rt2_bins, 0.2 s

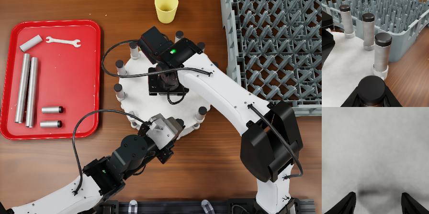R 331 20 119, 11 10 -99, 1 -100 -9, 47. L 215 -12 156, 60 -73 -33, -77 -63 0, 22. Camera 27 36 915, 30 -1 -95, -1 -100 0

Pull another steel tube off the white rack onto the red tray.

0 128 128 128 128 128 128 124 130 125 144 121 123 127 228
